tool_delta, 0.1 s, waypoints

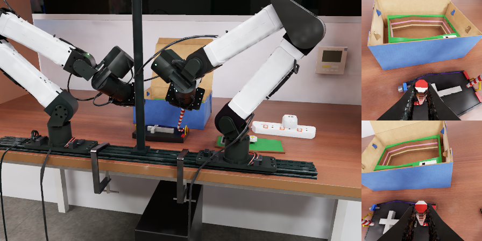R 15 248 945, 2 50 86, 96 25 -16, 11. L -128 252 972, 47 50 72, 86 -10 -49, 12. Camera 367, 0 31 95, 100 -1 0

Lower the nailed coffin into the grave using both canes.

R502511498501500501489 L498487503501500501488
